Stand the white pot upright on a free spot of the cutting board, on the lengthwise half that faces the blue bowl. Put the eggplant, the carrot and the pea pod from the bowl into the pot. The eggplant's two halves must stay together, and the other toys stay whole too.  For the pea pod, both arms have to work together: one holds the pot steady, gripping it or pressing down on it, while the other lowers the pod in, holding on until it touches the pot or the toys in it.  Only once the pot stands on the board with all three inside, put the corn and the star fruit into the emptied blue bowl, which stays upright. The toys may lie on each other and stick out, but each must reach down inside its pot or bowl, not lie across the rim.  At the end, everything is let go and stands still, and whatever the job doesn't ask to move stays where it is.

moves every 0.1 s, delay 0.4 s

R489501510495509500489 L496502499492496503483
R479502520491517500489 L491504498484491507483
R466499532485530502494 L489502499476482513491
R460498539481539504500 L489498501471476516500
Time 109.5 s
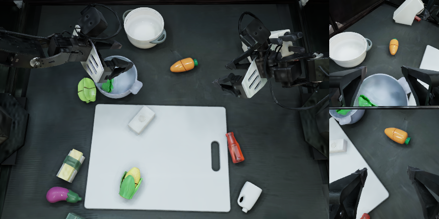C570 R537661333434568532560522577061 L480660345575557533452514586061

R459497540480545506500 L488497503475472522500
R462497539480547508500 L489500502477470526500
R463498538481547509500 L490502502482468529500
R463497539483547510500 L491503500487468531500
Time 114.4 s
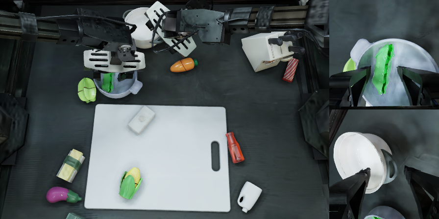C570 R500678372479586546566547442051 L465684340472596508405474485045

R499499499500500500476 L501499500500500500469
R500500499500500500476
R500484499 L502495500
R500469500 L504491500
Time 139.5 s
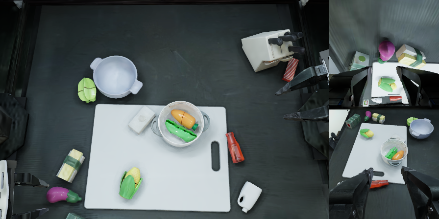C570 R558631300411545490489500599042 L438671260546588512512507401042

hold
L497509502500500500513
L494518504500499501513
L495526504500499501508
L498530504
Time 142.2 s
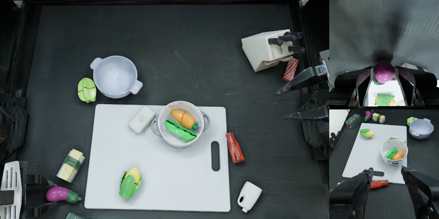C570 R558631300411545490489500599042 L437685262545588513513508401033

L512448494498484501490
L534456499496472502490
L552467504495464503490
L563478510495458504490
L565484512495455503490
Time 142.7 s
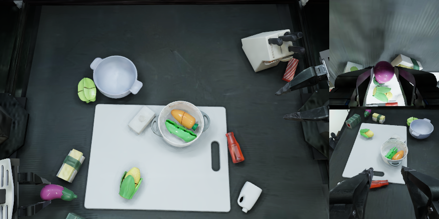C570 R558631300411545490489500599042 L437673263543589517521508403033

L562488514494454502490
L559489515493454501490
L557490516492454500490
L556490517492454499490
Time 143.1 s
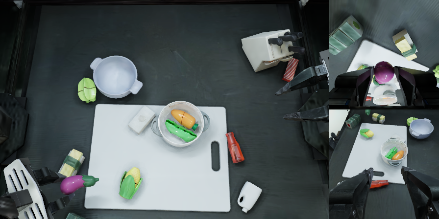C570 R558631300411545490489500599042 L456664267528591530564505424033

L555491519493454498490
L555491521493454497490
L555492525493454496490
L557492527494454495490
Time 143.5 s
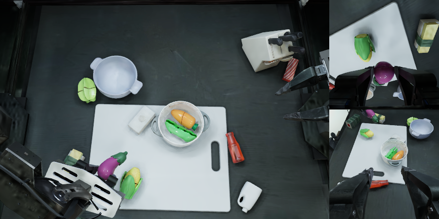C570 R558631300411545490489500599042 L475663275508594533596502471033

L558492531495455494490
L559491534495457493490
L556493536496463492490
L551494537497467493490
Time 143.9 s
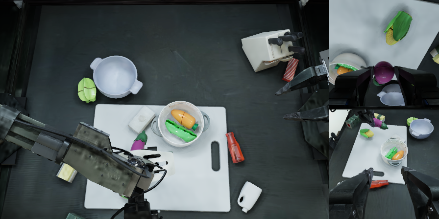C570 R558631300411545490489500599042 L493662284493596527596499529033

L539499529498477494490
L528503520499485495490
L516498508499493496490
L509492500499497496490
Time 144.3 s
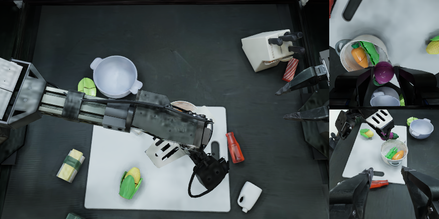C570 R558631300411545490489500599042 L511664298487597519570495571033

L506489497499499496490
L505488497500500496490
L505488497500500496490
L504488497500500497490
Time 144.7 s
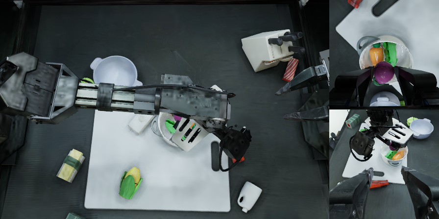C570 R558631300411545490489500599042 L516667304486598517560495580033

L504489498
L503492498
L501495498
L500497499
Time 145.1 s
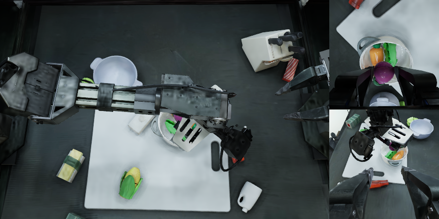C570 R558631300411545490489500599042 L517667304487598517559494580033

L500497499
L500497500
L500497501
L500497501
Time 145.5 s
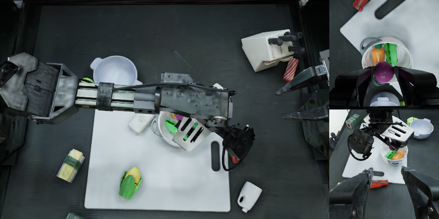C570 R558631300411545490489500599042 L518665303488598516559494580033

hold
L500498501
hold
hold
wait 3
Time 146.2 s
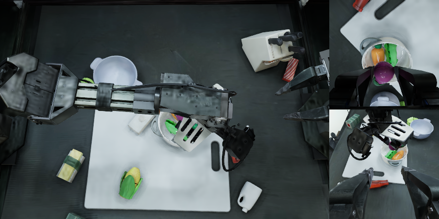C570 R558631300411545490489500599042 L518665303488598517559493580033

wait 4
L500502500
L499504500499500500490
L498507500
L497510501498500502490
L496511501498499502490
L496512503499499503490
L496512504499499503490
L497512504499499503490
L496515503
